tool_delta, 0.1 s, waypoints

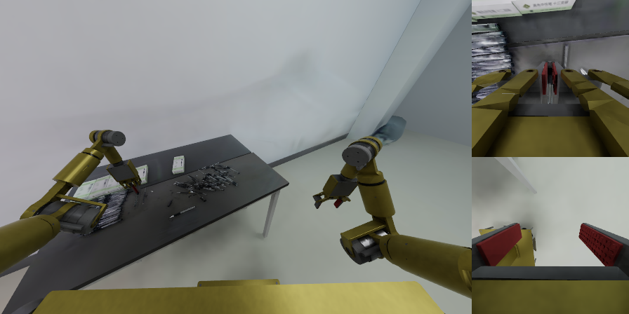R 420 582 362, 1 100 1, 100 -1 2, 83. L -586 605 496, -1 100 0, 93 1 37, 8. Base. Camera 637, -1 60 80, 100 2 0

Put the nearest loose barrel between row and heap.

R500500500 L500501506500499499495 B500500499
